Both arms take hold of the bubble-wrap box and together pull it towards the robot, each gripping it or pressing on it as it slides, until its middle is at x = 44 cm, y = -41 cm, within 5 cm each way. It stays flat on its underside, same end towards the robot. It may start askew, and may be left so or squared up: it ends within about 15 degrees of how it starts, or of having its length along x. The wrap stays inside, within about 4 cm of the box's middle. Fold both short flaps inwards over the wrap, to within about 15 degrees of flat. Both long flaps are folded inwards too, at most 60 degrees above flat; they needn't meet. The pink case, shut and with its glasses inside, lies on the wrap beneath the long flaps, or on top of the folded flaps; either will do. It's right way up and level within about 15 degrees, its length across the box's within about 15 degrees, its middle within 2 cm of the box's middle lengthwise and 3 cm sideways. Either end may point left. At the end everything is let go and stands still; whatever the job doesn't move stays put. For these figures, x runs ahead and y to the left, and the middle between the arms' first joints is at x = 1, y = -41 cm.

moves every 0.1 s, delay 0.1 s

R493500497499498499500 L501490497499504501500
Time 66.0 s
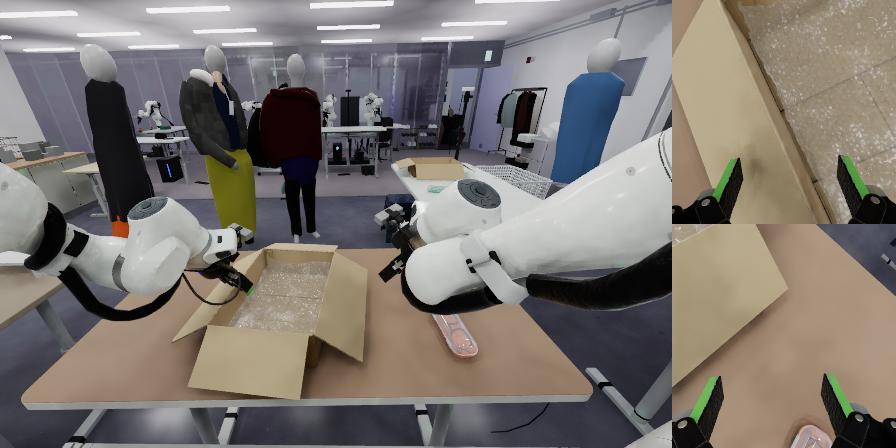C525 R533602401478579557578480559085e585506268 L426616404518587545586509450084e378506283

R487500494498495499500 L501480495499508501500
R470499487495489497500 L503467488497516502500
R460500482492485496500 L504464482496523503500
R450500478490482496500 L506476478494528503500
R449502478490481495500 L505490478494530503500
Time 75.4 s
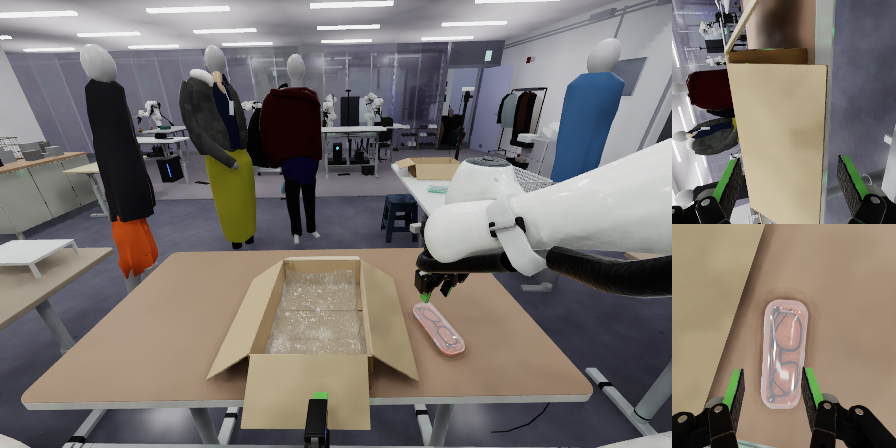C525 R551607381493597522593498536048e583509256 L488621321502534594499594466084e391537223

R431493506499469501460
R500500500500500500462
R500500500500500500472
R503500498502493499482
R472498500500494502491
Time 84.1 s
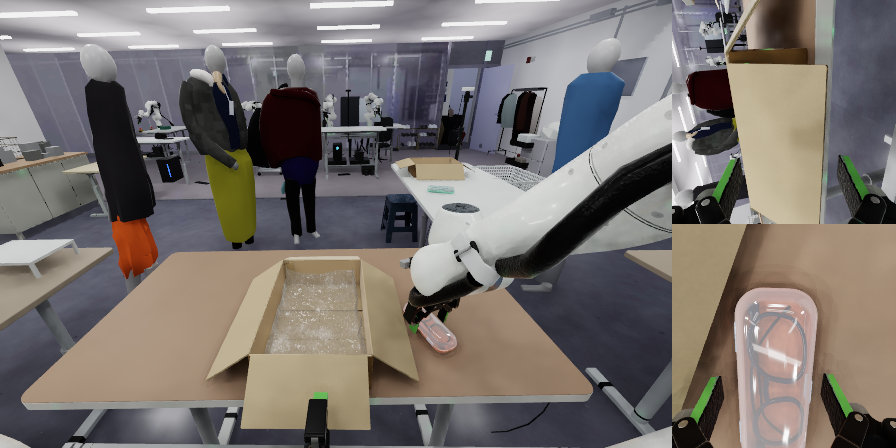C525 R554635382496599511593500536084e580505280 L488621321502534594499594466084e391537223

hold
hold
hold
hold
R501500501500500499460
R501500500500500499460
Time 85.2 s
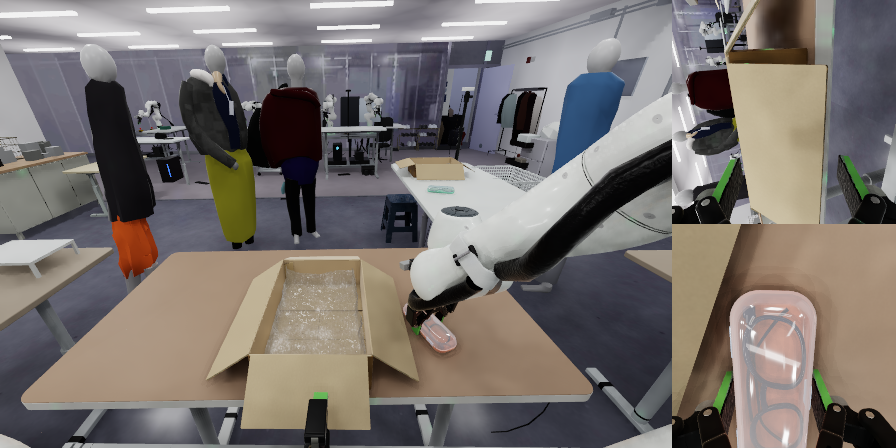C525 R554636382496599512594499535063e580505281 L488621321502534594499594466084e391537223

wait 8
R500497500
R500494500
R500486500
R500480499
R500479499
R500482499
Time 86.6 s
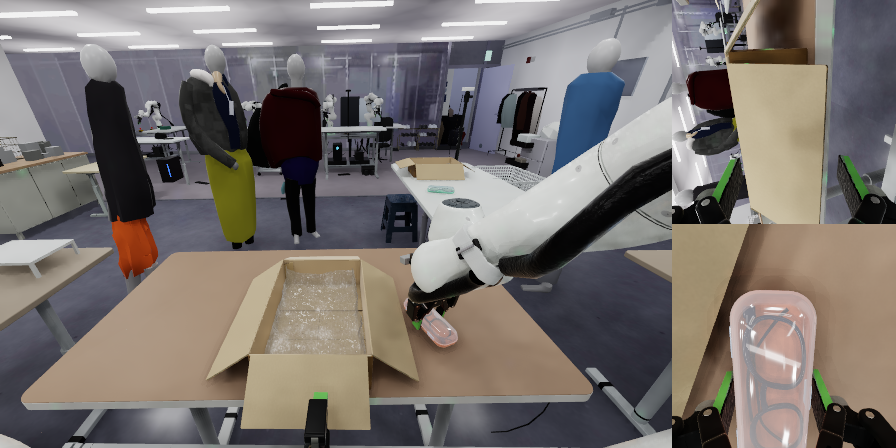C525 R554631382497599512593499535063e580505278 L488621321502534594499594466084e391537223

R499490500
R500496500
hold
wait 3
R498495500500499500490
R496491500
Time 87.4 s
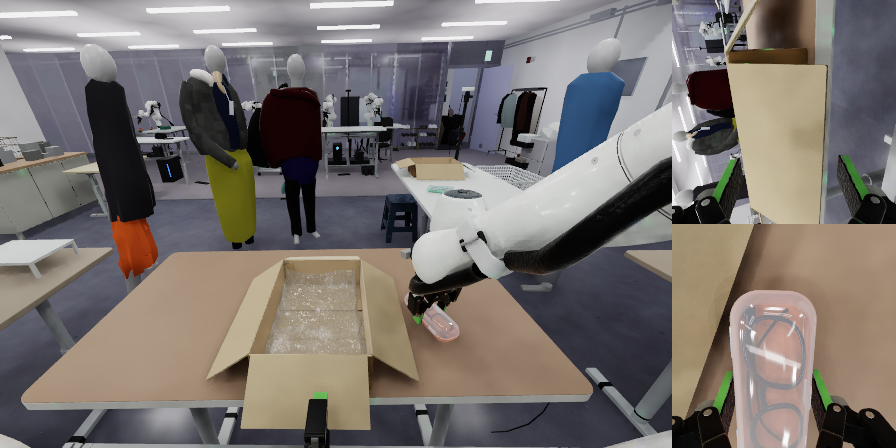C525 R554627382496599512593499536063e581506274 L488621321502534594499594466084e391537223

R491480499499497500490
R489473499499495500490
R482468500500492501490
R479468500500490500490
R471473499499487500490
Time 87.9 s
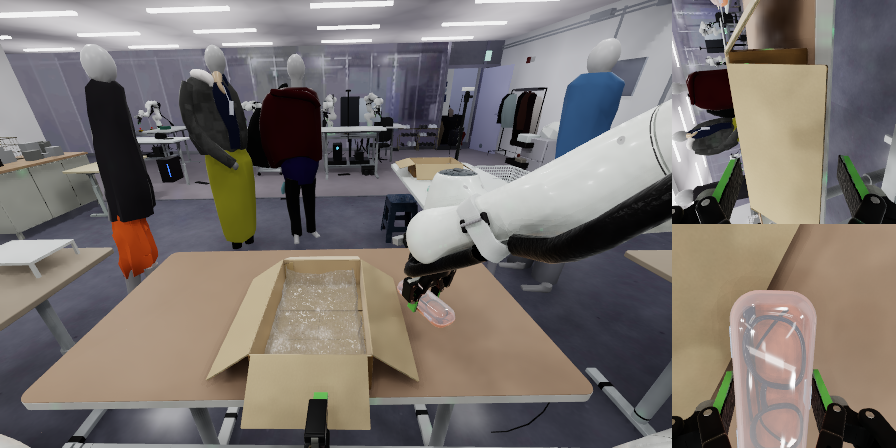C525 R548615383495599512589499545063e582506271 L488621321502534594499594466084e391537223

R467476500499485500490
R462484502499483500490
R460490502500482500490
R457494502500481500490
R458494502500481500490
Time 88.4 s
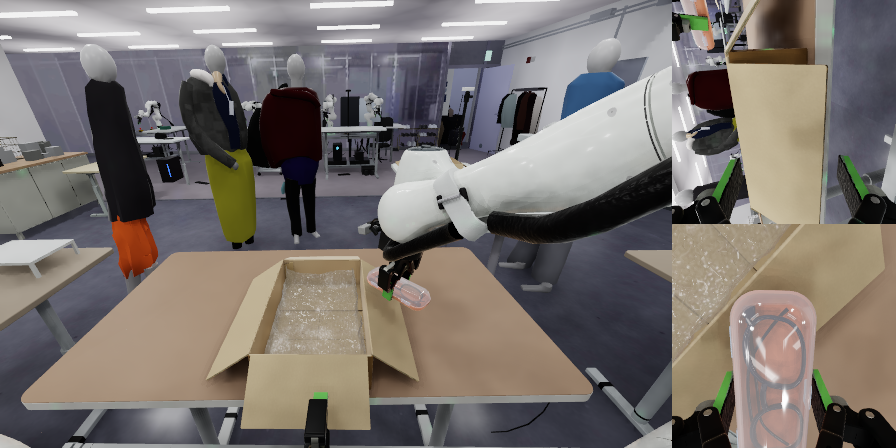C525 R529606383492599509571499570063e581506274 L488621321502534594499594466084e391537223

R458495502499481500490
R457496503499481500490
R456498503499481500490
R457500502499481500490
R457502502499480500490
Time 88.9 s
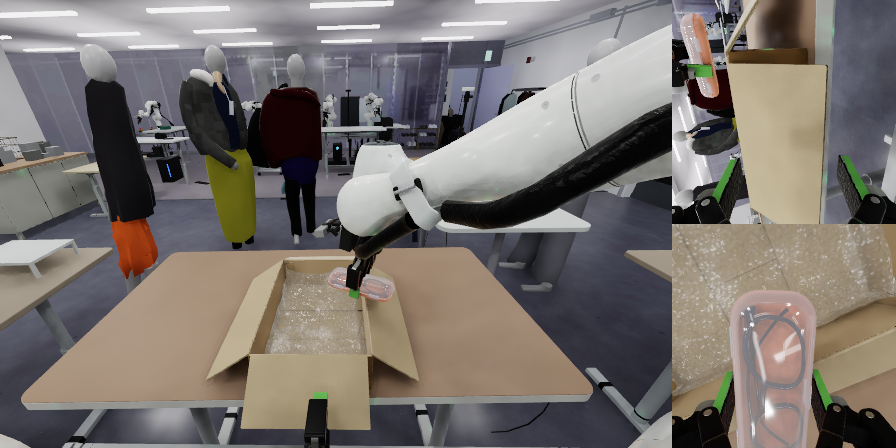C525 R506604384489599505541500591063e576506285 L488621321502534594499594466084e391537223

R457503502500480500490
R458503502500481500490
R460503503500482500490
R472502503500487499490
R481501502500492499490
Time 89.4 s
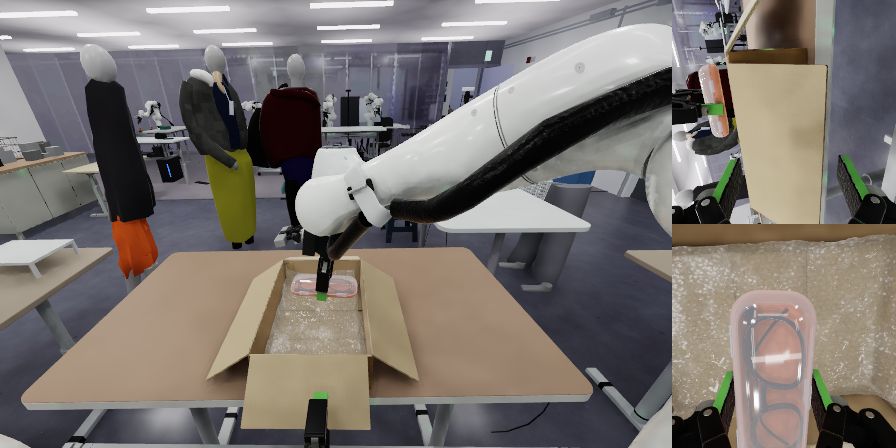C525 R485606385487599501508500600063e568508296 L488621321502534594499594466084e391537223

R493500501500496499490
R498499500
hold
hold
hold
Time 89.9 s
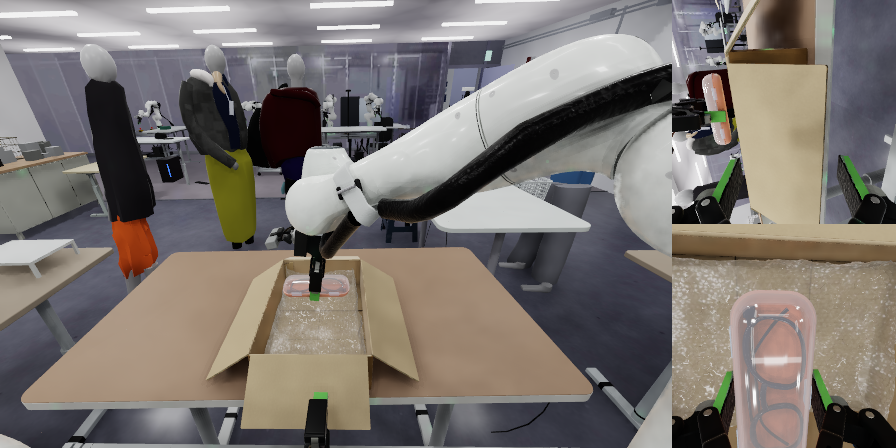C525 R482607386488599500502500600063e566509299 L488621321502534594499594466084e391537223

R501504500
R501508500
R501519501
R500527502
R500538501
R500543501
R500538501500501501490
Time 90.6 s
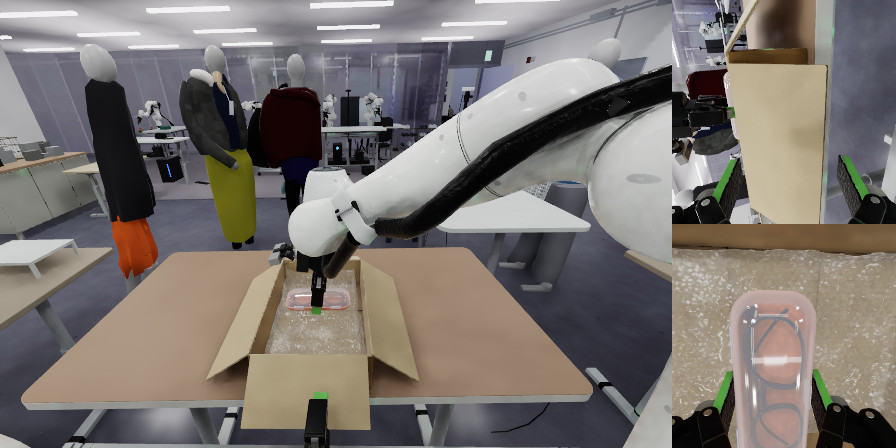C525 R482620386488599500502500600063e564511303 L488621321502534594499594466084e391537223

R499529501
R499517501
R499512500
R499506500
hold
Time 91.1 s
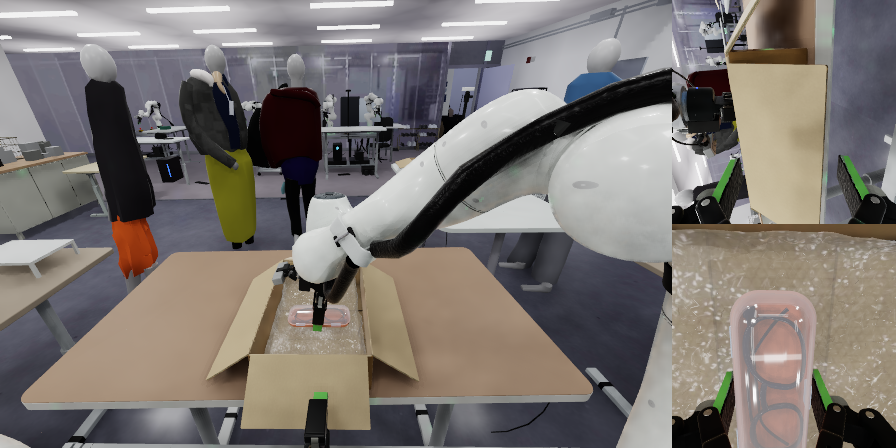C525 R482632386487599500503501600063e562513308 L488621321502534594499594466084e391537223

hold
hold
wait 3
R501500500501500500522
R501500500501500500522
R500500500500500500522
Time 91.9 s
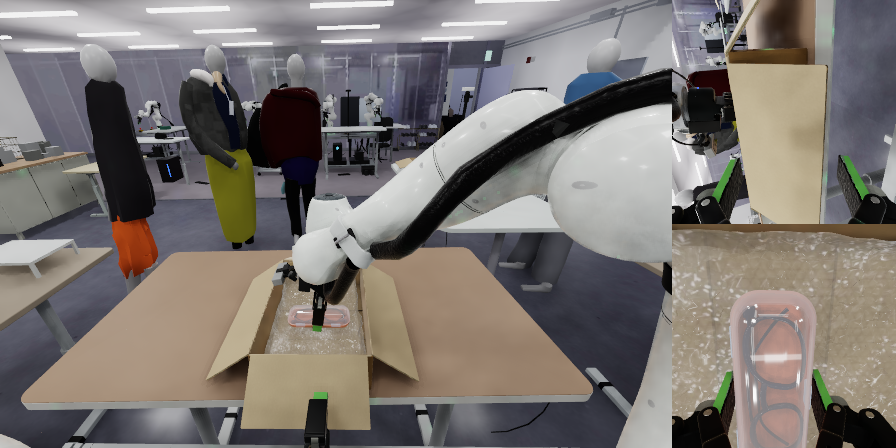C525 R482632386487599500503500600066e562513308 L488621321502534594499594466084e391537223

R500500500499500499515
R500501500499500500505
hold
hold
hold
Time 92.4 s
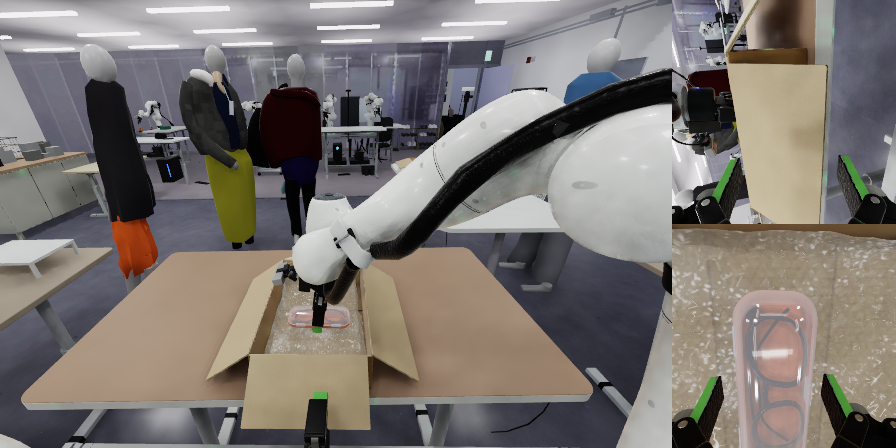C525 R482632386488599500503500600084e562513307 L488621321502534594499594466084e391537223

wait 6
R500499500
hold
R501490501
R503481502
R506459504500500502500
R508446505500500504500
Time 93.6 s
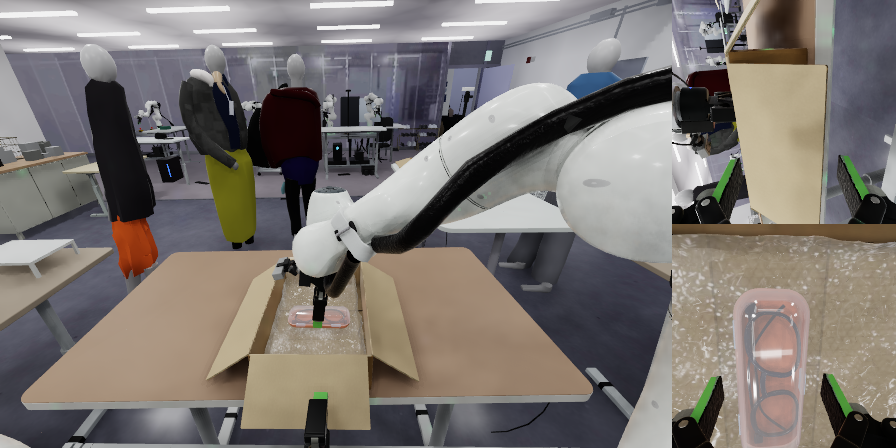C525 R483626387487599500503500600084e563512306 L488621321502534594499594466084e391537223

R513448515500500506500
R517460523500500506500
R523484540500500508500
R526494550500500510500
R529502556500500511500
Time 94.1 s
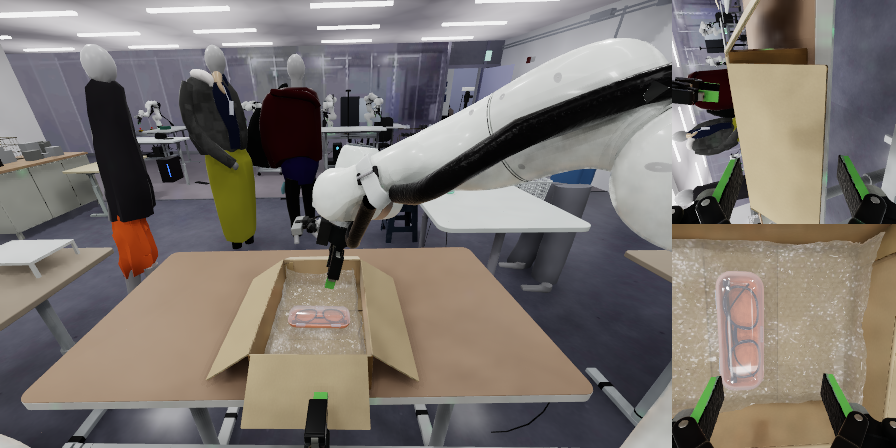C525 R492606399475597501504500600084e569510302 L488621321502534594499594466084e391537223

R528502556500499511500
R526500554500499511500
R526500554500500511500
R527500555500500511500
R527501555500499511500
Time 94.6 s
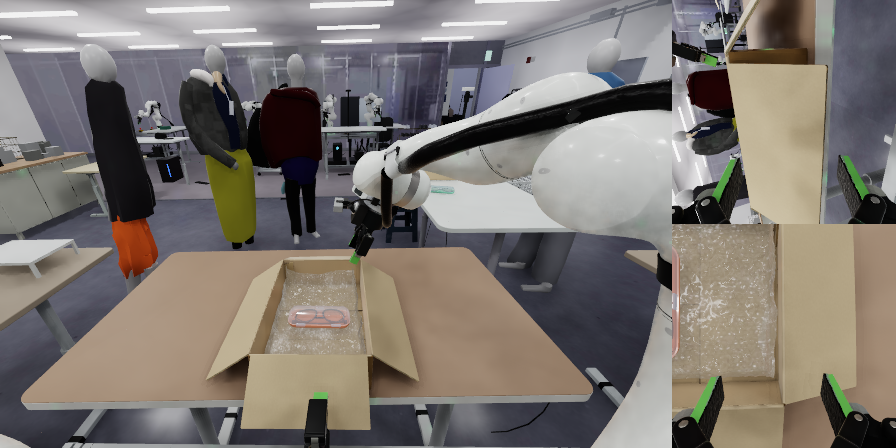C525 R508607428456590502504500600084e571515317 L488621321502534594499594466084e391537223

R526501554500499510500
R525502552500500510500
R516514538500500510500
R510526525500499511500
R501539509500499510500
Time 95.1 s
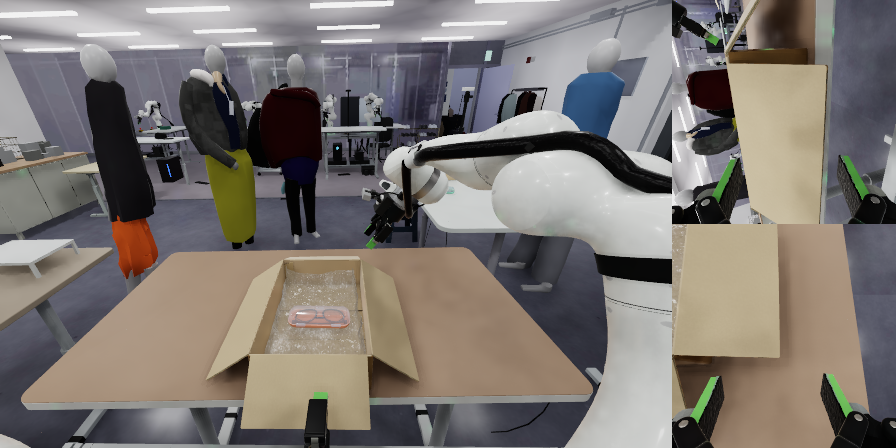C525 R520611452440580502503500600084e576527335 L488621321502534594499594466084e391537223

R497542503500500509500
R496531499500500506500
R497519500501501504500
R499504500
hold
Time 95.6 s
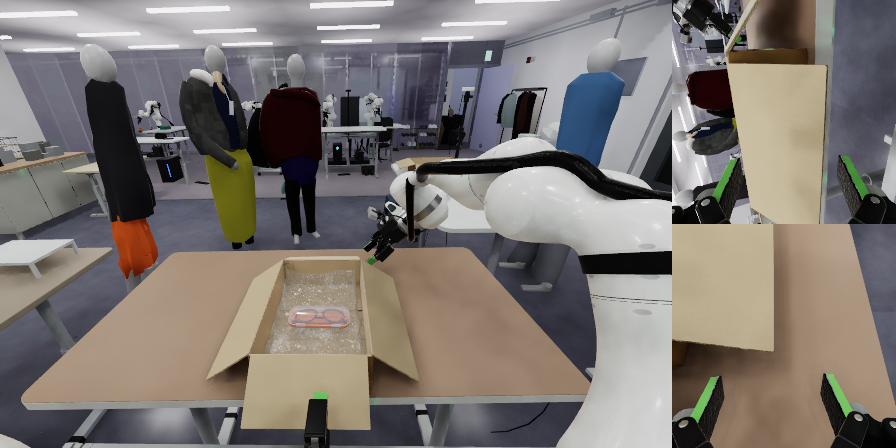C525 R520626454431572502503500600084e579534342 L488621321502534594499594466084e391537223

hold
hold
hold
hold
hold
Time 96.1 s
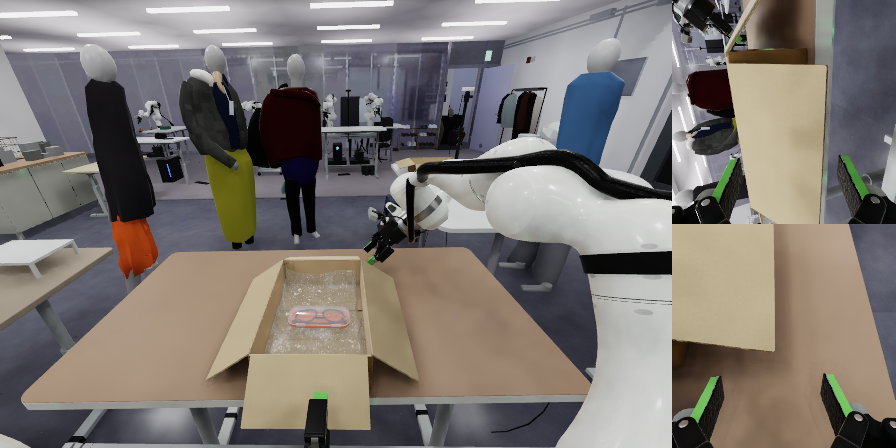C525 R520626453431572503504500600084e579533342 L488621321502534594499594466084e391537223

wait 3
R494506500 L499504506
R487512500 L499509513
R479512500 L499509519500501500500
R477506501 L501505521
R482499502 L501500517
R489499502 L501499514
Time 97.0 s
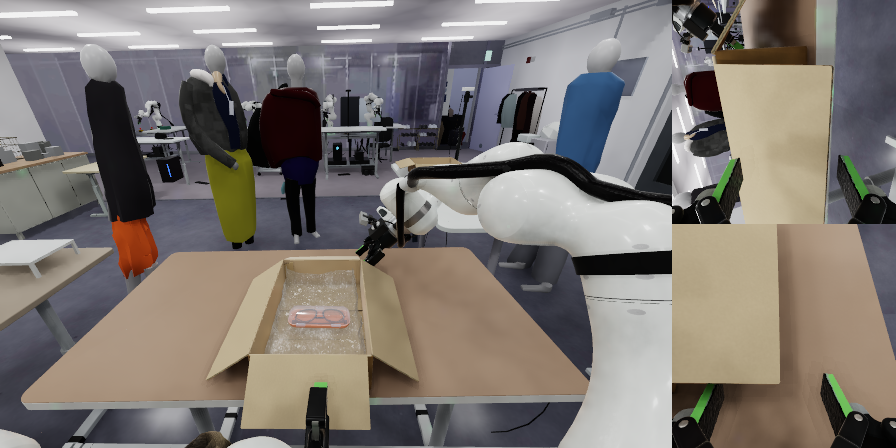C525 R511630453431572502503500600084e576535343 L487624328502535594499594465084e395538222

R496499502 L501499508
R499496503 L500500504
R500485508 L500494498
R500477513 L500490496
R500463515 L499481491
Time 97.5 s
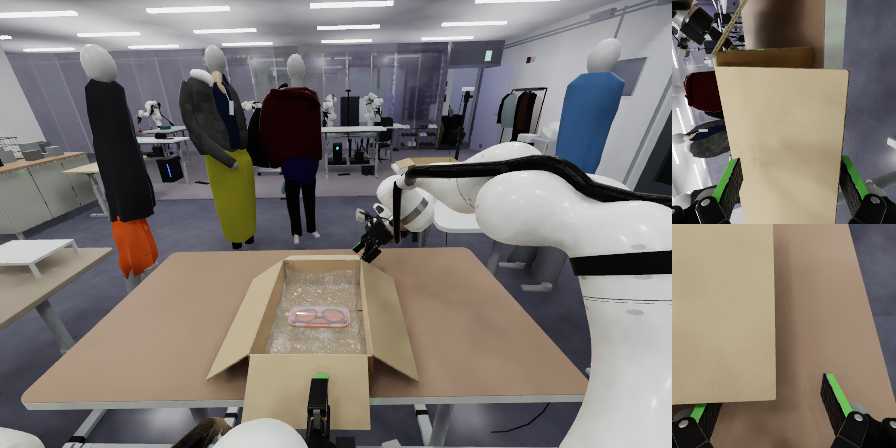C525 R510626455431572503504499600084e575535342 L488623330502535594499594466084e396538223

R500457513 L498477487
R500451497 L498467487497500500500
R500448482 L498460490495500500500
R500454463 L498452503490500500500
R500462454500499499500 L498448512488500500500
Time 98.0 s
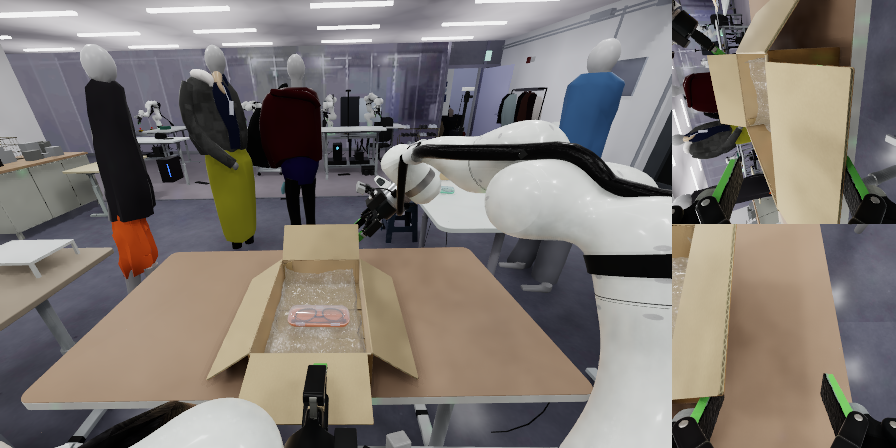C525 R509602454431572503504500600084e576529336 L488607326503539592499592461084e386531227

R498482446504499496500 L499450527486500500500
R495493444508500494500 L500454534486500501500
R491515447509502491500 L501467545486500501500
R490527454509502490500 L501478551486501500500
R493535472507501490500 L502497556487501500500
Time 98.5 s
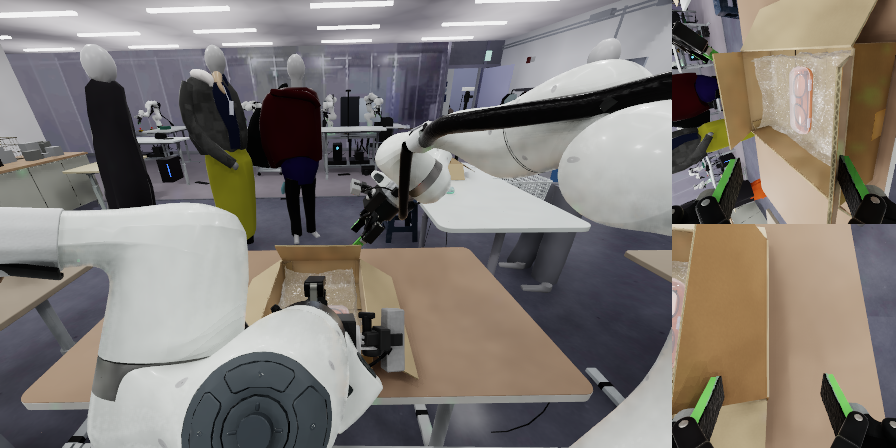C525 R506597428439579510503490599084e575512311 L488585343502560580499580440084e381518243

R496534483505501492500 L502508556488501500500
R499522493503501496500 L503524550488501500500
R500513496502501498500 L503532545488501500500
R499503499 L503538531490501500500
L504536522492500500500
